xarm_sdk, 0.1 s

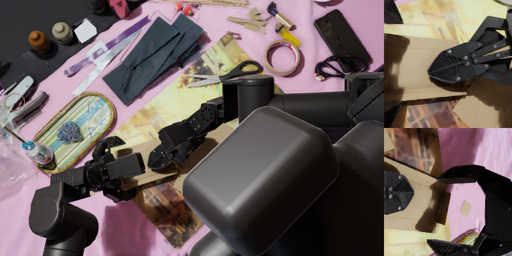R 270 59 23, 8 72 -68, 99 -11 0, 0. L 298 106 12, -3 -44 -90, -92 37 -15, 108. Camera 90 79 1204, 15 -12 -98, -63 -78 0
right.set_servo_cartesian([270.2, 58.9, 23.4, 179.8, -46.8, 84.1])
right.set_gripper_position(0)
left.set_servo_cartesian([298.4, 105.9, 11.9, -170.6, -24.7, -116.1])
left.set_gripper_position(850)

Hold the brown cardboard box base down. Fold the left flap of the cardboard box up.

right.set_servo_cartesian([268.8, 55.0, 18.4, 180.3, -46.1, 83.5])
left.set_servo_cartesian([309.8, 100.3, 14.6, -170.3, -24.4, -116.4])
left.set_gripper_position(848)
